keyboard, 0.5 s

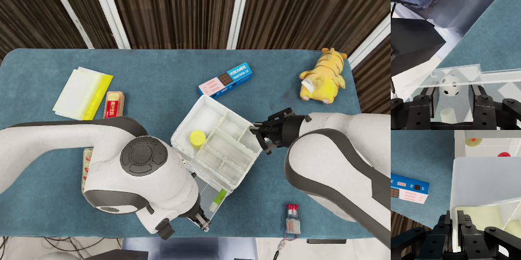R 153 603 229, -51 77 37, -59 0 -81, 5. L -2 679 24, 25 94 -23, -63 33 70, 32. Camera 845, -1 94 35, 100 1 0

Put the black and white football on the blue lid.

R> x5 L> x1
